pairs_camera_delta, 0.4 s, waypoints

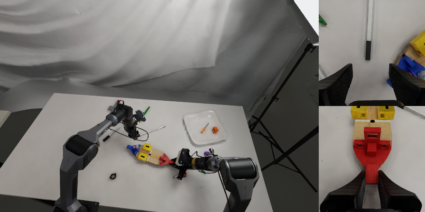R 71 307 906, -74 19 65, 34 -72 61, 18. L -151 151 961, 8 59 81, 46 70 -55, 58. Camera 919, 3 -64 -77

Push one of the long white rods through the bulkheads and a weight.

R: position x=+0 y=+0 z=+0 rotation rx=+0.0 ry=+0.0 rz=+0.1 grip=-14 | L: position x=-3 y=+3 z=+14 rotation rx=+0.1 ry=+1.5 rz=+1.8 grip=+1
